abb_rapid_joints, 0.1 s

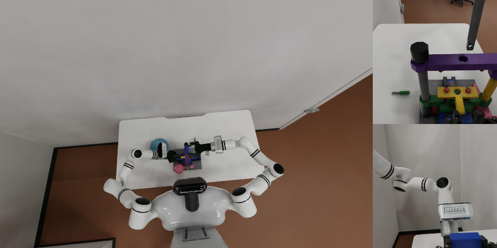R joints 28 67 63 95 148 -55 95, 291 -15 387, 1 97 -25, 100 -1 0, 44. L joints -25 -87 112 83 -98 -69 73, 293 73 174, -1 -72 -69, -100 1 1, 25. Camera 74 11 1396, 36 -2 -93, -10 -100 -1
T_ROB_R: MoveAbsJ [28.3,67.3,62.5,95.0,147.7,-54.7,95.4], vmax, fine, tool0;
T_ROB_R: g_MoveTo 43.7;
T_ROB_L: MoveAbsJ [-25.5,-87.0,112.1,82.8,-98.3,-68.5,73.2], vmax, fine, tool0;
T_ROB_L: g_MoveTo 25.4;

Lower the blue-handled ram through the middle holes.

T_ROB_R: MoveAbsJ [28.5,67.8,62.4,94.3,147.6,-54.9,95.0], vmax, fine, tool0;
T_ROB_R: g_MoveTo 0.0;
T_ROB_L: g_MoveTo 26.4;
